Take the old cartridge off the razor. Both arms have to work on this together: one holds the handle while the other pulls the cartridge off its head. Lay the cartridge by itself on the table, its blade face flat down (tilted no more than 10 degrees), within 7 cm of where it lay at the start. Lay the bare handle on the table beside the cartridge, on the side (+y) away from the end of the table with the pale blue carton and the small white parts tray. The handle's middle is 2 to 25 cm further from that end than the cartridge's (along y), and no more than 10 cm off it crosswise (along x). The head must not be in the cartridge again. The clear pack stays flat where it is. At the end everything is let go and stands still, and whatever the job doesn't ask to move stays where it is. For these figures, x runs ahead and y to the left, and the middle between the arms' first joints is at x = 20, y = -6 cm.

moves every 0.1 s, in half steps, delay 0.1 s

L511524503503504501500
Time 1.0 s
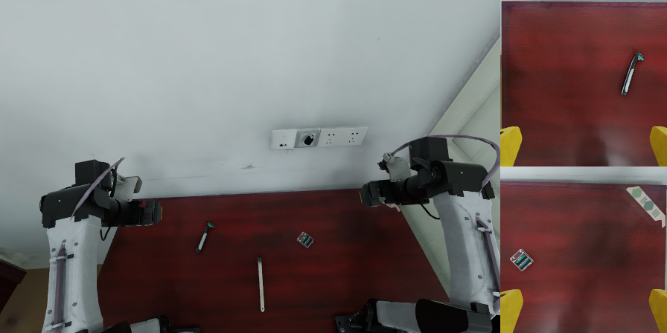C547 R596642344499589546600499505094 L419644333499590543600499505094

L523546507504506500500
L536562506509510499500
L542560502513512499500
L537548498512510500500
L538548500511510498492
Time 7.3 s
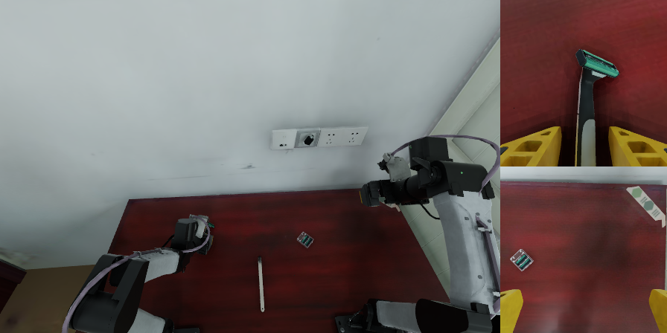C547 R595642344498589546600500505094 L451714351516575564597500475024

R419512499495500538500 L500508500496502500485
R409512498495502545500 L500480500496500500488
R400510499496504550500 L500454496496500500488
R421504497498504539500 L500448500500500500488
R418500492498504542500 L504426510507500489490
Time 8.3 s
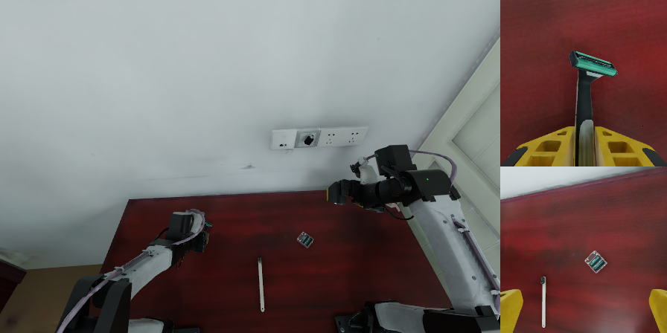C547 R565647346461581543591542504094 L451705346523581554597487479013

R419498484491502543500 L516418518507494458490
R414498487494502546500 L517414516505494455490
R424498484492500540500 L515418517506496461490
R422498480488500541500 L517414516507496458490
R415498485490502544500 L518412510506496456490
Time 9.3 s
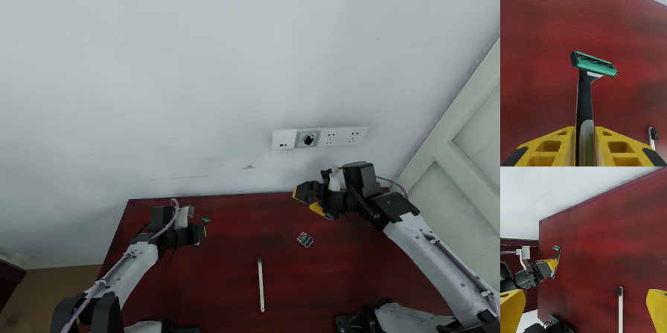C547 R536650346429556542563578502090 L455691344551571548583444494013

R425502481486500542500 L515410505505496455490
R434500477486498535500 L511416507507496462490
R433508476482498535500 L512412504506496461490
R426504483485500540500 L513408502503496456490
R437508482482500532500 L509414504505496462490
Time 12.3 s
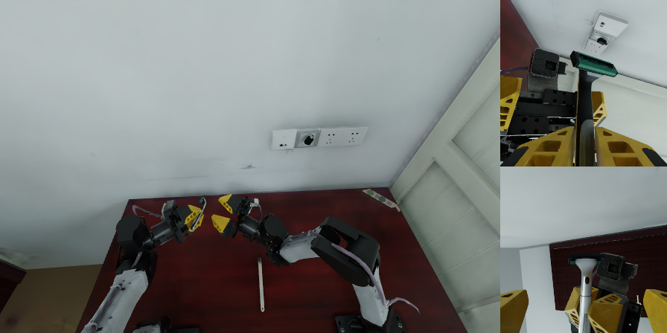C547 R470656347414469541461591487085 L462650339584502555485405526013

R486486500501500509500 L500486488
R490490499500498507500 L500490488
R492488498501498506500 L499492491
R493488497 L499492491
R493488497 L499492491
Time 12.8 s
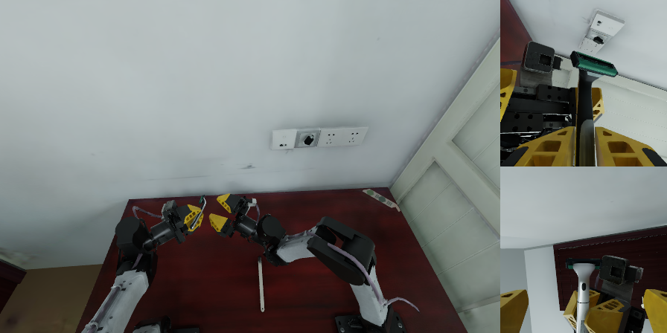C547 R469655347415467541459590487085 L462649339584500555481406528013

R493490497 L499492491
R495496496 L500492493
R498500497 L500496496
hold
hold
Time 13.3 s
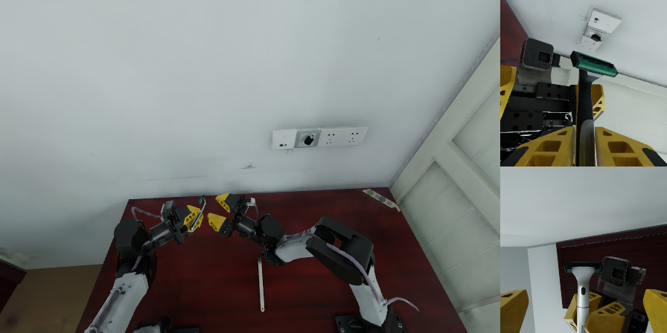C547 R468654347415465540457589487085 L462648338584498554482405525013

hold
R484492508498502504500
R473486514496502505500
R472486515496502505500
R476490515495502503500
R479496515
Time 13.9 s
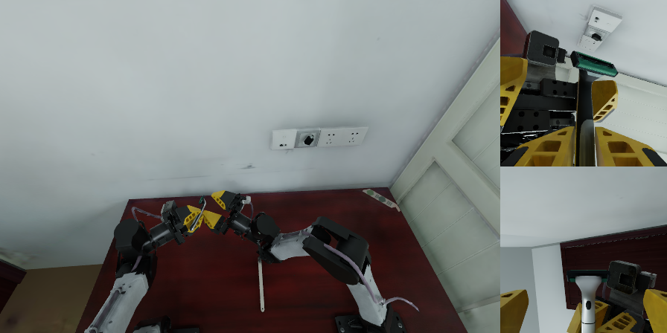C547 R464651348417463541454588487085 L462648338584498554482405525013

R480498513
R481498512497502499500
R486498508
R486498508
R486500508
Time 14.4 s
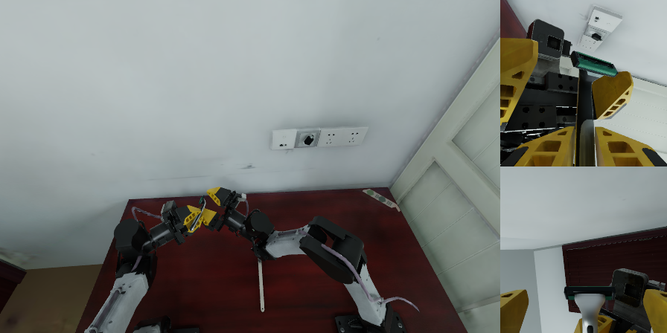C547 R461650350418462542453587486085 L462648338584498554482405525013

R485500510
R488502507
R493504504
R497504502
R497504502
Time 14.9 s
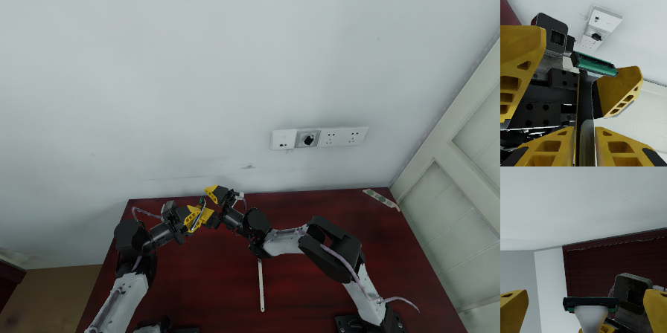C547 R459649351418462542453587486085 L462648338584498554482405525013

R497506502
R497504502
hold
hold
hold
hold
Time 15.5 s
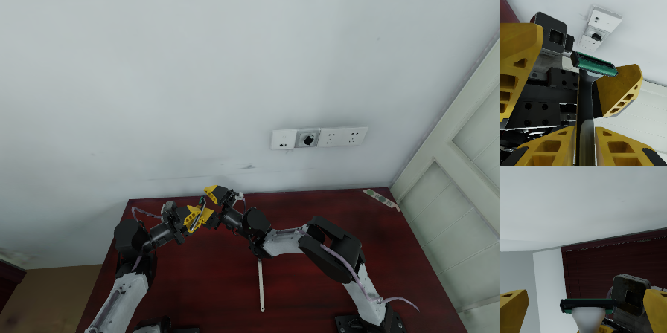C547 R459649351417463543454587486085 L462648338584498554482405525013

R499504498500500500477
R497506499500500500477
R497504499500500500471
R500502500501500502482
R502496499501500502491
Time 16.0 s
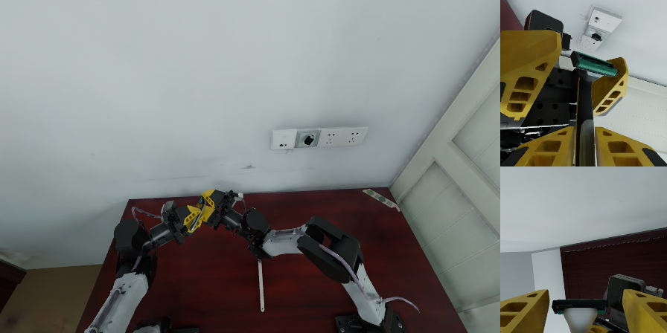C547 R458651351417464543454588485045 L462648338584498554482405525013

R502496499
R502496499
R502496499
R502496499501500502484
R502496499501500502484
R500502500500500500491
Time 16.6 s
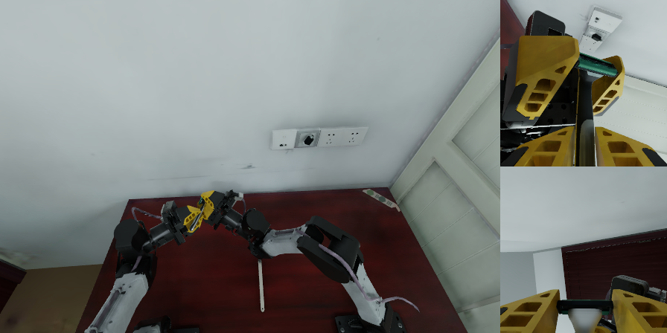C547 R458650352418463543453587486037 L462648338584499554482405526013

R500500500500500500492
R500500500500500500492
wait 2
R497500502 L502500499
R493498504 L503500498498502501490
R491496508 L506502494498504501490
R489496509 L509502492497506499490
R487492510 L511500488497510499490
R487490510 L514502484494512499490
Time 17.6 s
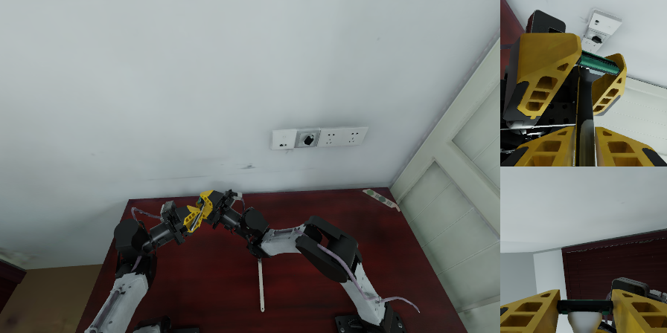C547 R457650353418463543453587486037 L462649338584499554482405525013

R490492511 L514504484494512499490
R489498512 L515504486494512499490
R494504513 L506496468496510498490
R500506514 L497488450496506498490
R504508518 L486488436497506507490
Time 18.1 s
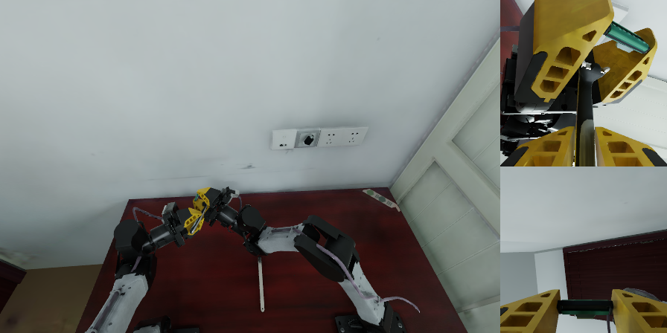C547 R455649354418462543452587486037 L463649335586499550484405527013

R506508525 L476494435498504513490
R504520518494498490490 L477506467514506529490
R509530518487498480490 L485500498533510545490
R513538513481496474490 L485504521549512559490
R520532506479496473490 L479516534555510565490
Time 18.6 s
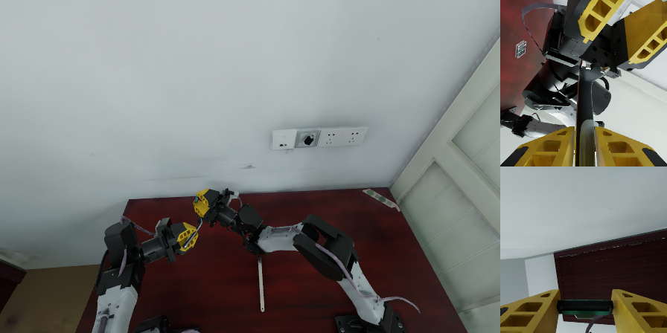C547 R453656356415472545460590480037 L459654326587515548491411544013

R526516500479496473490 L476526541552508569490
R529502498479496473490 L474530542545508569490
R531498500479496473490 L474534542537506567490
R531504500479496473490 L476540541530506564490
R529510501477496474490 L479540539525506562490
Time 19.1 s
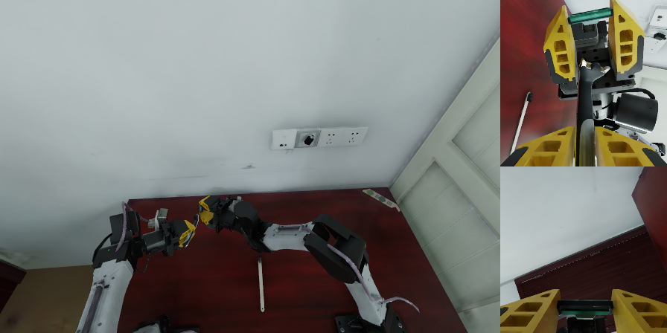C547 R455671356411510545489590459037 L454664332577539550532408524013

R527510502477496474490 L478542537518504559490
R522500505478496476490 L477542538516502560490
R517484508480496479490 L473542540515502559490
R514472510482496483490 L473540543515502559490
R514476510481496481490 L473540543515500559490
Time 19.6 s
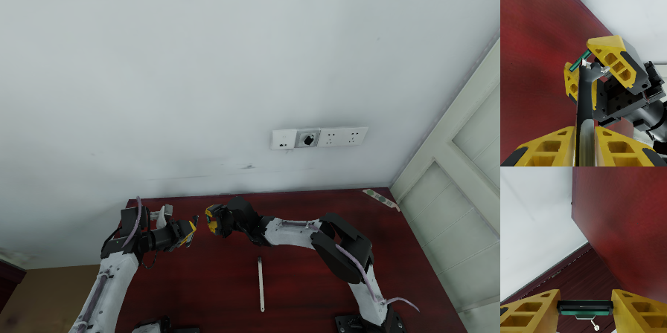C547 R458685354417542537514580441037 L451674337563558551560422516013

R514486510480496479490 L473540543514500560490
R512500511479496478490 L470544540511498559490
R510518513479496473490 L468552536508498559490
R510542513477496470490 L469554533508498559490
R512554511475496468490 L469562529505498558490
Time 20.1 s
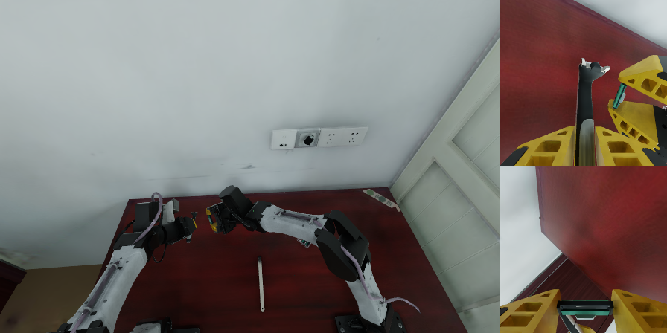C547 R461689353430567524533560427037 L447682346538572559586449507013

R512554511475494468490 L468570525504496559490
R513554513478494472490 L467568523503496557490
R511552514481494477490 L469560519502496553490
R513546513484496482490 L471548514501496544490
R512540511489496486490 L476540508499496536490
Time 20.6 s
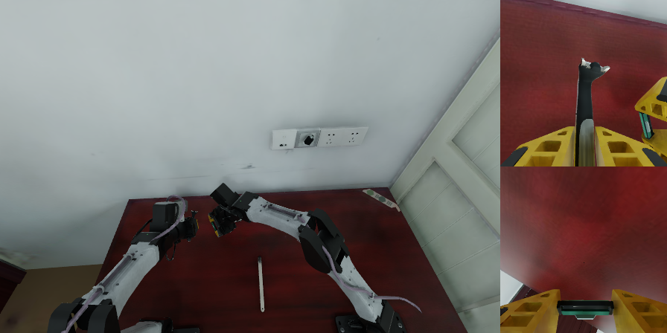C547 R462701353447584510545539419037 L443691351516576563597476504013

R510532513491496489490 L480534505497496530490
R510526513492496491490 L486530504499496524490
R512522511493498493490 L489526502499498522490
R514520510493498493490 L491524501497498518490
R514518510494498494490 L493524500496498517490
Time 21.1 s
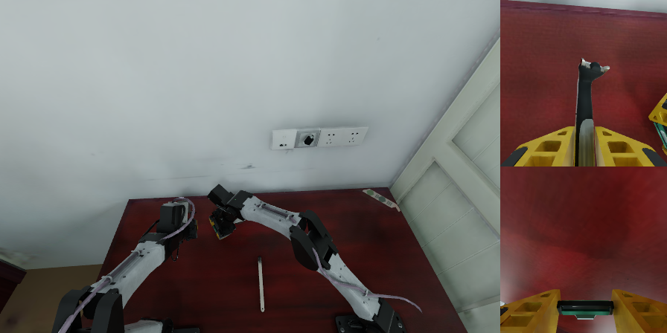C547 R463708353454589504549529418037 L441695353504576565599491505013

R512518511494498494490 L494522501498498515490
R514520510493498493490 L496522500498498513490
R514520510494498494490 L496522498498498513490
R512512511 L498520497496498509490
R514506510 L500516496495500508490
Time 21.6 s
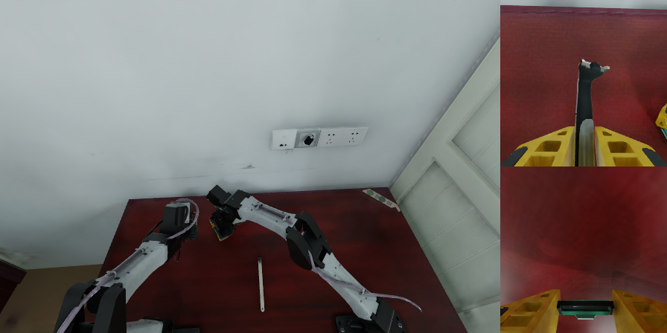C547 R463712353458591501551525417037 L440697354499576566600497505013

R511500510 L500514496496500505490
R511500510 L501512497
R511500510 L501512497
R512504509 L501510497
R510504508 L501506497
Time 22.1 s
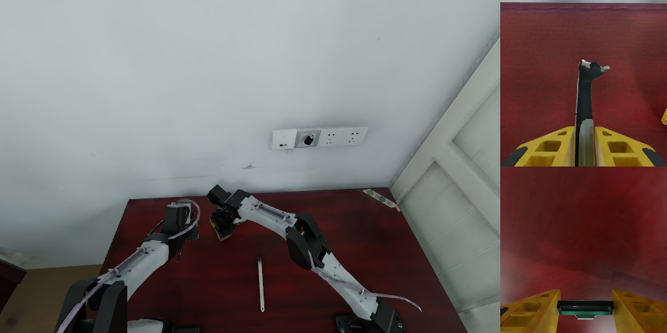C547 R464712354458591501551524417037 L439698354497576565600499505013

R507504503 L501504497
R502504499
hold
hold
hold
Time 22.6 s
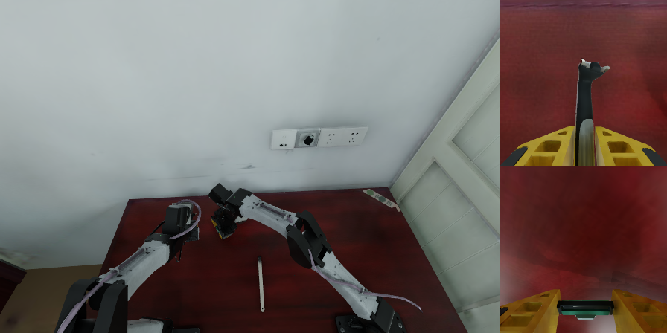C547 R465712355458591500551524417037 L439699354497577564600500505013

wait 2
R500506500
R500512500
R502516499
R502522499
R504528495
R506530494
R506532494
R506534494
